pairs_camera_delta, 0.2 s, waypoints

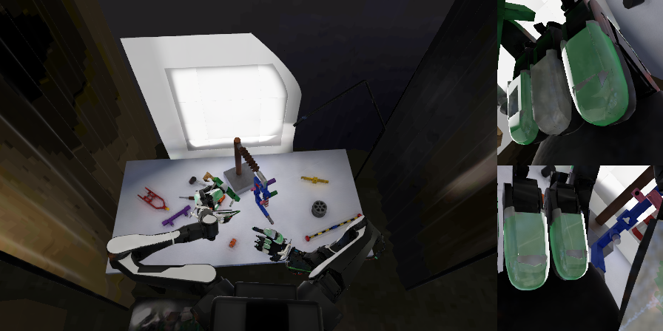R 48 265 1170, -27 -93 -24, 70 -1 -72, 43, tips 44 110 75, 49 42 81, 24 79 11, 36 79 -5, 51 78 -21. L -112 86 1182, 46 -79 41, -64 2 77, 27, tips 20 -102 68, 22 -47 70, 16 -78 7, 32 -76 -5, 50 -74 -17. Camera 1306, 0 -56 -83

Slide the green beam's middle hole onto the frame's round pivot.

R: position x=-40 y=+5 z=+9 rotation rx=-5.1 ry=-2.9 rz=+1.4 grip=+6 thumb thumb_x=+0 thumb_y=-1 thumb_z=+0 index index_x=+0 index_y=+1 index_z=+0 | L: position x=+0 y=+0 z=+0 rotation rx=-0.5 ry=-0.4 rz=+0.6 grip=-20 thumb thumb_x=+0 thumb_y=+0 thumb_z=+0 index index_x=+0 index_y=+0 index_z=+0
